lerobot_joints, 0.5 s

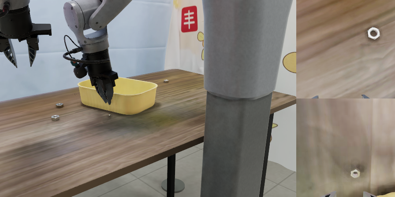R joints 5 -119 -56 -58 97 53 28, 344 118 54, -1 -19 -98, 100 -4 -1, 18. L joints -21 10 35 -119 -72 54 -8, 350 339 186, 38 -18 -91, -43 -90 0, 29. Camera -381 589 337, 72 -62 -31, -65 -76 0
{"right_j1.pos": 4.6, "right_j2.pos": -118.5, "right_j3.pos": -56.2, "right_j4.pos": -57.7, "right_j5.pos": 96.8, "right_j6.pos": 52.9, "right_j7.pos": 27.6, "right_grip.pos": 23, "left_j1.pos": -20.8, "left_j2.pos": 9.8, "left_j3.pos": 35.2, "left_j4.pos": -118.8, "left_j5.pos": -72.3, "left_j6.pos": 54.1, "left_j7.pos": -8.2, "left_grip.pos": 37}

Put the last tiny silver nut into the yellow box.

{"right_j1.pos": 2.4, "right_j2.pos": -118.9, "right_j3.pos": -57.5, "right_j4.pos": -55.7, "right_j5.pos": 96.0, "right_j6.pos": 52.2, "right_j7.pos": 28.1, "right_grip.pos": 23, "left_j1.pos": -20.8, "left_j2.pos": 9.8, "left_j3.pos": 35.2, "left_j4.pos": -118.8, "left_j5.pos": -72.3, "left_j6.pos": 54.1, "left_j7.pos": -8.2, "left_grip.pos": 38}
